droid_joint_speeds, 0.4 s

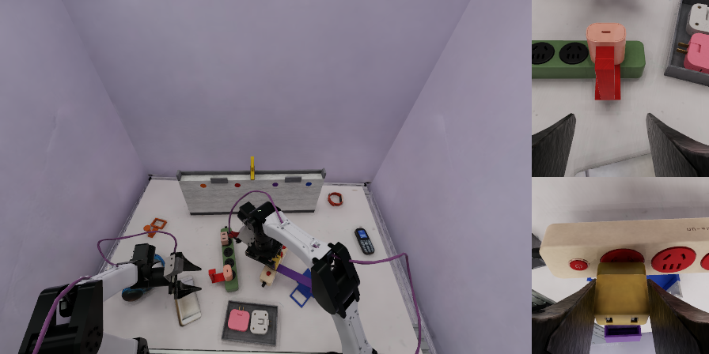R joints 42 124 109 -79 1 -23, 292 -69 97, -4 -5 -100, 90 -44 -1, 41. L joints 10 88 33 -29 75 83, 238 189 74, 20 -95 -25, -98 -21 2, 63. Camera -46 -24 880, 69 -1 -72, 1 -100 3

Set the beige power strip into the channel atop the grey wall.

[-0.06, -0.42, -0.19, 0.36, 0.16, 0.14, 1.00, 0.00, 0.00, 0.00, 0.00, 0.00, 0.00, 0.27]
